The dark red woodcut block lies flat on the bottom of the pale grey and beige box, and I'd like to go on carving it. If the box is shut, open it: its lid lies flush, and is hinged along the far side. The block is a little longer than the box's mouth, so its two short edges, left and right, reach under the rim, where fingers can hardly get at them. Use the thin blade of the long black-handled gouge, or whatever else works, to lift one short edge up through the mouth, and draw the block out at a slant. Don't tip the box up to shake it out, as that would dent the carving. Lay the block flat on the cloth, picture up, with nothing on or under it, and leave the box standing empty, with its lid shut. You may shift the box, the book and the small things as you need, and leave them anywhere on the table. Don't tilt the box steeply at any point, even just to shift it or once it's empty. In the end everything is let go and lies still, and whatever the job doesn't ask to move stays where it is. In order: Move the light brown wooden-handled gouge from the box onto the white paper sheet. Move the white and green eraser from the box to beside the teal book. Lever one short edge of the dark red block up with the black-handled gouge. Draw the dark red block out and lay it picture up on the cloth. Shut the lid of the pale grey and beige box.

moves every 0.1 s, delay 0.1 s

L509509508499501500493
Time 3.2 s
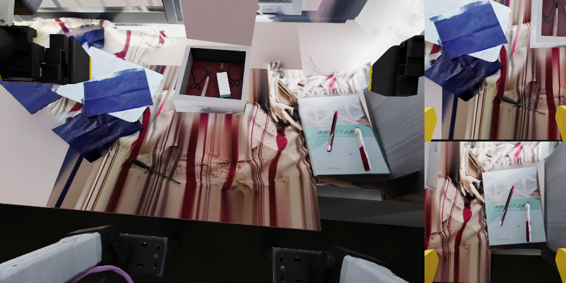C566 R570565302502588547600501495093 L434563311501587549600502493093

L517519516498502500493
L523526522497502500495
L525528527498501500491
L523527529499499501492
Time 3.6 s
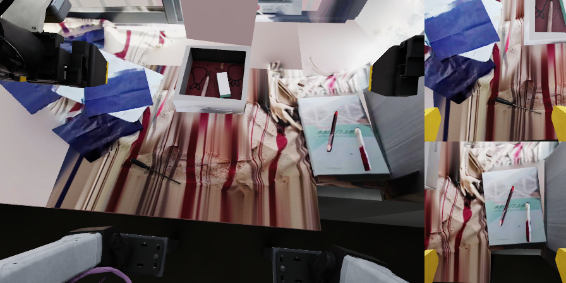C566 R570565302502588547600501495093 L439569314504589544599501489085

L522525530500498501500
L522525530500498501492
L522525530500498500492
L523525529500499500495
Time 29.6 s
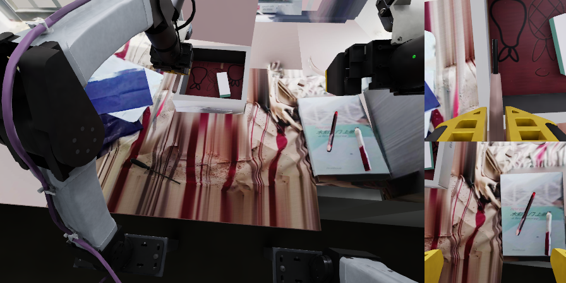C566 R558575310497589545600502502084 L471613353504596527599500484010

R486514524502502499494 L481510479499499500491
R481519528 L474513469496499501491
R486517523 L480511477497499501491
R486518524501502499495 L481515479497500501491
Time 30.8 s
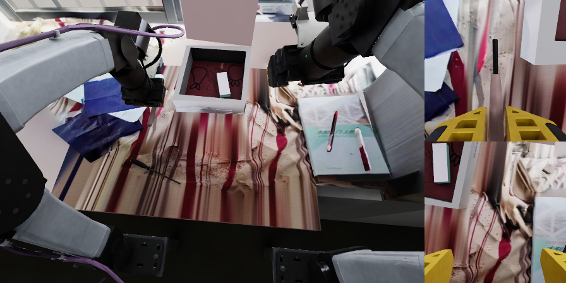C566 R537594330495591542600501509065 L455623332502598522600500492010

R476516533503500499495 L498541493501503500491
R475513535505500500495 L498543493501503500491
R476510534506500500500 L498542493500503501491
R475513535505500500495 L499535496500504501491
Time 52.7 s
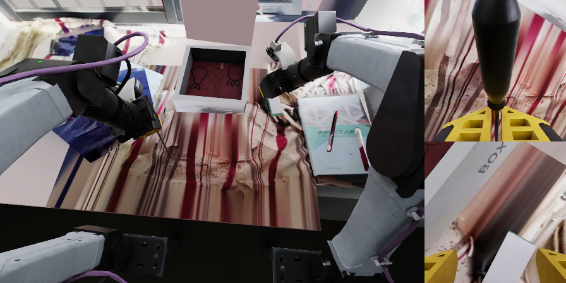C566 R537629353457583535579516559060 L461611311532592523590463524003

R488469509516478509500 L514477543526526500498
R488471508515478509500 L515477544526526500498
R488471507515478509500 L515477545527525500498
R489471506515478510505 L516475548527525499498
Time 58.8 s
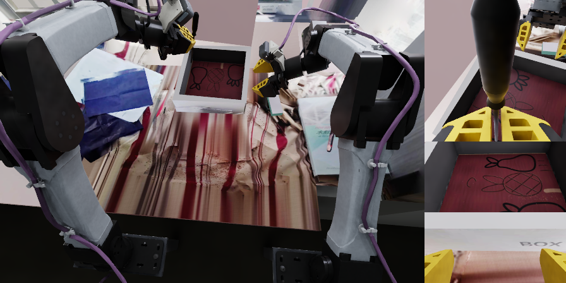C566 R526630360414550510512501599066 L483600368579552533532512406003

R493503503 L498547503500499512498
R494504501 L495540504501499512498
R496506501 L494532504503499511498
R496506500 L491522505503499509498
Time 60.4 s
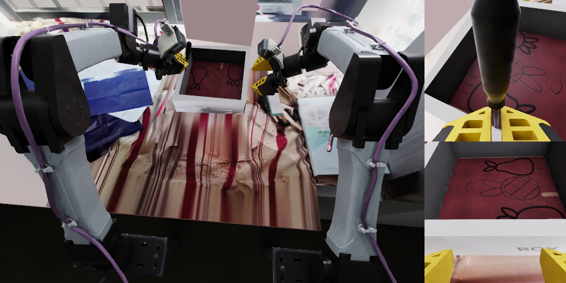C566 R525629360414550510512502599066 L475620369577555531529513405003

R500506501 L489515503498497498498
R501506501 L489512503498497500498
R501506501 L490510502498496501498
R501506501 L491509502498496502498
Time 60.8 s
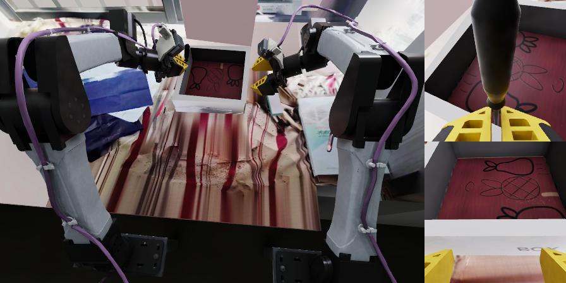C566 R525629360414550510512502599066 L474622369580552531529512405003

R501506501 L491509502498496502498
R501506501 L491509502498496503498
R501506501 L491509502498496503498
R500506501 L491509502497496503498
R500506501 L491509502497496503498
R501505501 L492509502497496503498
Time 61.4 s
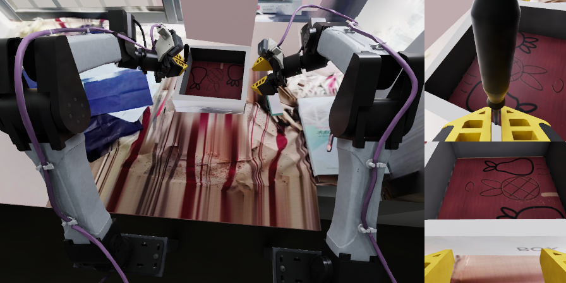C566 R525629360414550510512501599066 L474622369580551531529512405003

R500505500 L492509502497496503498
R500505500 L491509502497496503498
R500506500 L491509502497496503498
R500505500 L492509502497496503498
R499505500 L493509501497496501498
R497505501 L495508500496497498498
R496506501 L497507500496497495498
R495506501 L499507499495498494498
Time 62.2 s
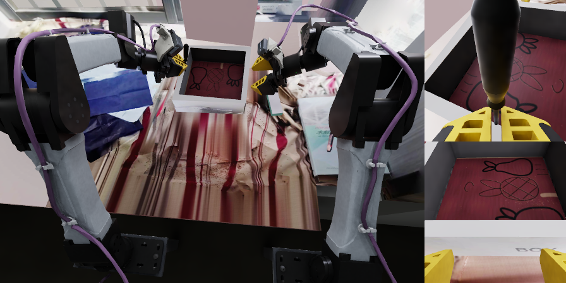C566 R524629361414550510512501599066 L474622369581550531530512405003

R495506501 L501506498494499492498
R495506501 L503506497494499491498
R495506500 L504505496494500491498
R494506500 L506505495493500490498
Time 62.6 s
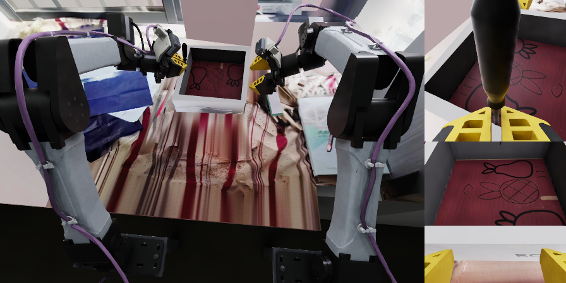C566 R523629361414550510513501599066 L474622369584544531531508405003

R492506500 L507504494493501490498
R491506499 L508504493493501490498
R491506499 L508504494493501492498
R492506499 L507504494494501494498
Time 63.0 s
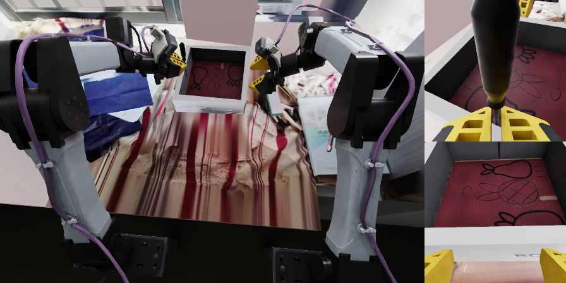C566 R523629361414550510514503599066 L474621369586540531532506405003

R492506499 L507504494494501495498
R492506499 L508505494494502496498
R492506499 L508505494495502496498
R492506499 L508505493495502496498
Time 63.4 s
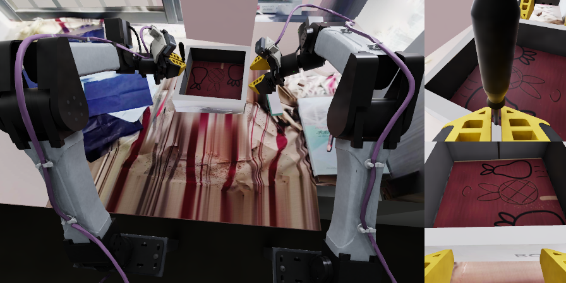C566 R523629361414550511514503599066 L473621369587538532532505406003

R492506498 L508504494495502496498
R492506499 L508505494495502496498
R492506498 L508505493495502497498
R492506498 L508504493495502497498
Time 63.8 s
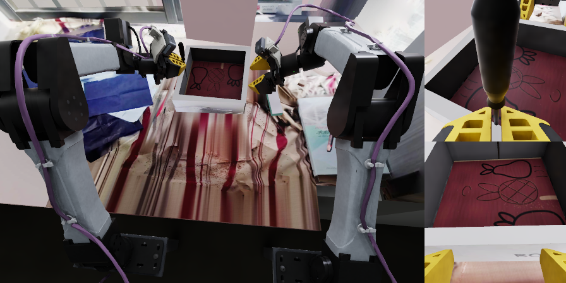C566 R523629361414550511514503599066 L473621369587538532532504406003

R492506498 L508504493495502497498
R492505498 L508505493495502497498
R492505498 L508505493495502497498
R492505498 L508505493495502497498
R492505498 L508505493495502497498
R492505498 L516501490493504494498
R492505498 L523497487492506491498
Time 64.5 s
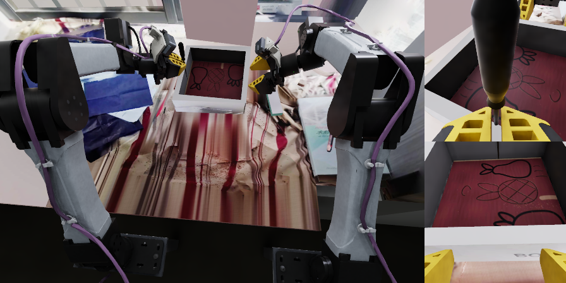C566 R523629362414550511514503599066 L473621369587538532532504406003

R492505498 L523483490496507491498
R492505498 L524468493500507491498
R492505498 L525461494502508492498
R492505498 L524456494502508492498
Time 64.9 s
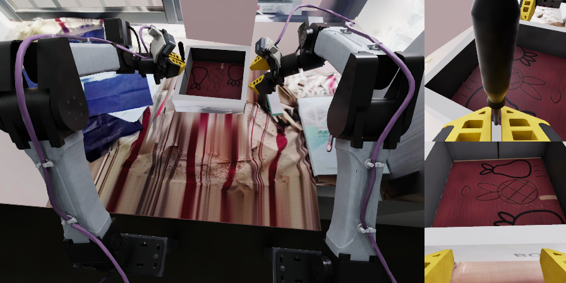C566 R523629362414550511514503599066 L473621370587538532534503406003

R493505498 L524451494502508492498
R493505498 L524446493502508492498
R492505498 L523441493502508492498
R492505498 L523437492503508491498
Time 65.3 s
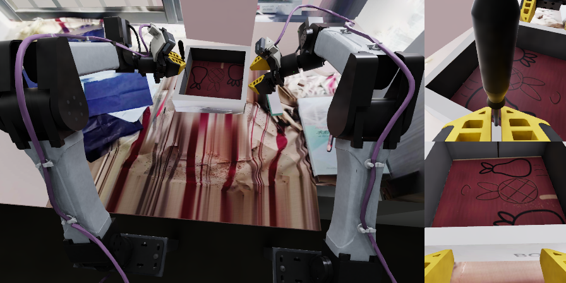C566 R523629362414550511514503599067 L473621370587538532534501406003

R493505498 L524433492503508491498
R493504498 L524429491504507491498
R493505498 L524431491504507491498
R493504498 L523432490505508491498
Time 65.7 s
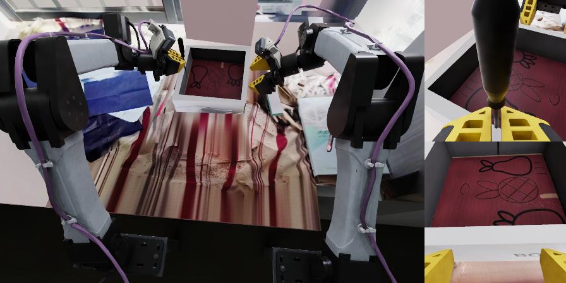C566 R523629362414550511514503599067 L473619370587539532534499406003

R493504498 L523430490505508491498
R493504498 L523432490505508491498
R492505498 L524429489505508491498
R492505498 L524431489506508491498
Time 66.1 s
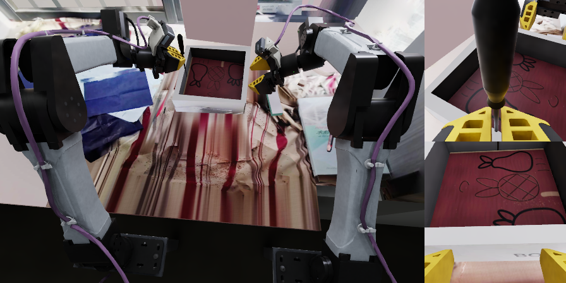C566 R523629362414550511514503599067 L473616370587539532535499406003

R493504498 L524429489505508491498
R493504498 L523433489505508491498
R493504498 L524432489505508491498
R493504498 L524431489505508491498
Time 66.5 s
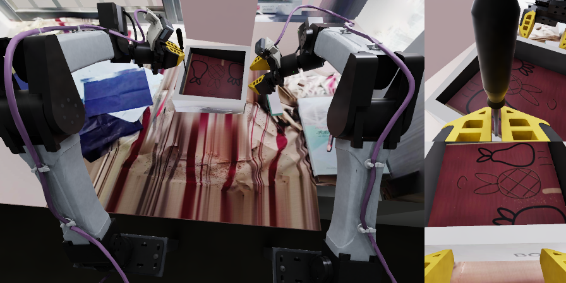C566 R523629362414550511514502599067 L474612370587538532536498407003

R493504498 L525430488505507491498
R493504498 L526430488505507492498
R493504498 L528434487504506493498
R493504498 L528439488503506493498
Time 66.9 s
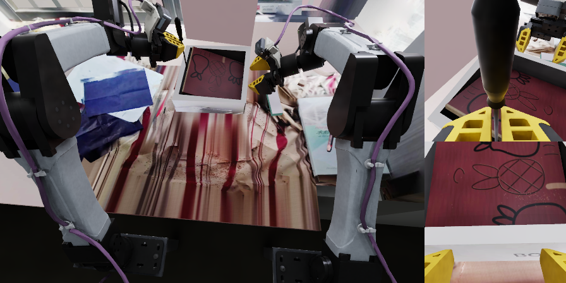C566 R523629362414550511514502599067 L475604370588535532536497407003

R493504498 L528444488502505494498
R493503498 L529447488501505494498
R493503497 L531448488501505494498
R493503497 L532449489501504494498
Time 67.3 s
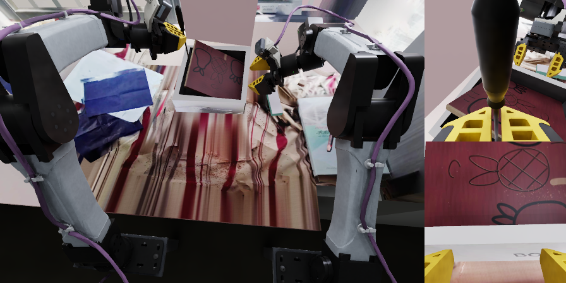C566 R523629362414550511514502599067 L477597370589533533536495407003

R493503497 L535450489501504494498
R493503497 L537452489501504495498
R493503497 L538456490501504496498
R493503497 L538460490500503496498
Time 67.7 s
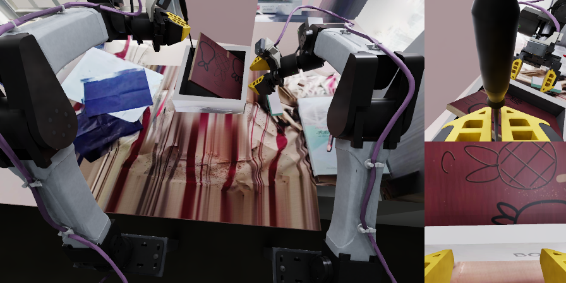C566 R523630362414550511514502599067 L482589370590530533536493407003

R493503497 L538465491500503497498
R493503497 L537470492500502498498
R499495495502502499500 L537474493
R504487492505506499500 L536478493499500499498
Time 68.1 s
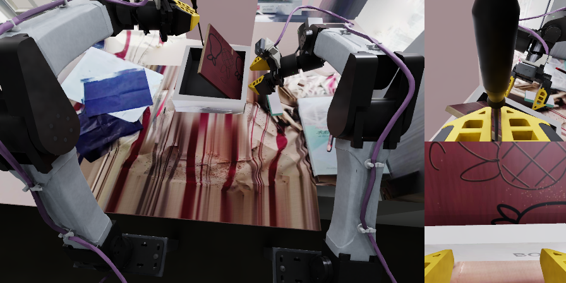C566 R523630362414550512515501599067 L489581369592526531534492406003

R510478490507510499500 L528485495
R517467493509513499500 L520491496
R525454501513517498500 L512497498498497502498
R533447505516520498500 L508499499497497503498
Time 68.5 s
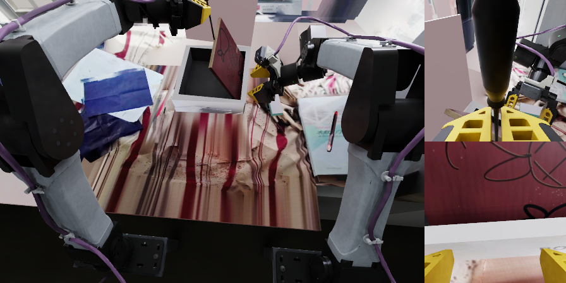C566 R523628354416551517521501598067 L495578368593523529531492405003

R534447504517522498500 L507500499497497503498
R535451503516524498500 L507500499497497503498
R529458500515525498508 L507500499497497503498
R523461498515525497508 L507500499497497503498
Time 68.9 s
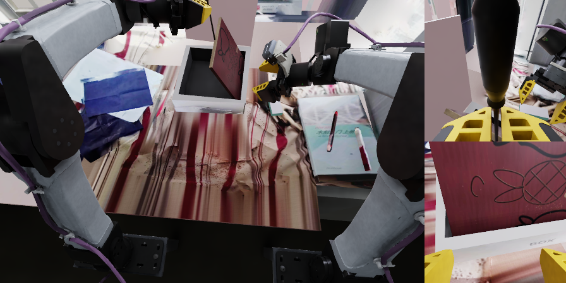C566 R526616348421548538538489592070 L495578368593523529531492405003

R515461494516526497509 L507500499497497503498
R510459492518527497506 L507500499497497503498
R504457488519528498509 L506501499497497503498
R504454488520529498506 L504501500498497503498
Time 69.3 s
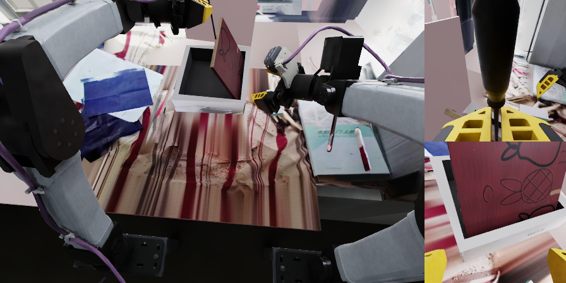C566 R525611340430547554552481583080 L496577368593523529531492405003

R511460500517525499500 L501502500498497502498
R512461503517526499506 L498503501498497502498
R510465501517528499506 L498504501498497502498
R504472496517530498505 L498504500498497502498
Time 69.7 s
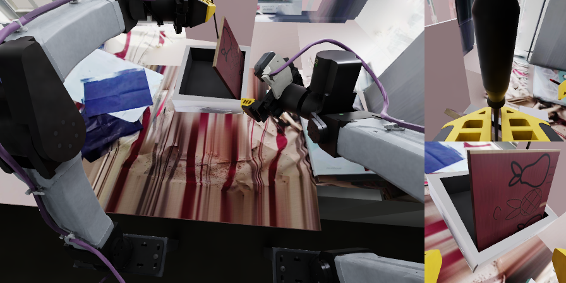C566 R520604333442541570565471571088 L497576368593524529532493406003

R499471499518530499500 L498504500498497502498
R499474511519532500500 L497504500498498502498
R501478517519533501500 L497504500498498502498
R498482521519533501500 L497504500498498502498
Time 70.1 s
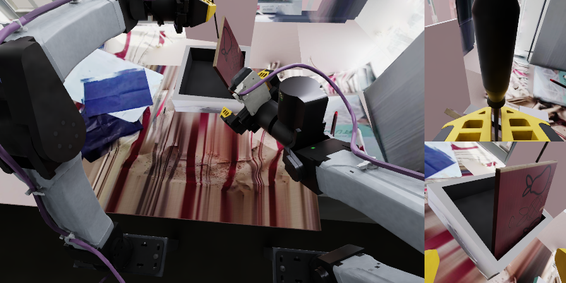C566 R509602328456533583574461555091 L497576368592524530532492406003

R497489523518534502500 L497504500498498502498
R496493526519535502500 L497504500498498502498
R496487529521536503500 L497504500498498502498
R505480540523535505500 L497504500
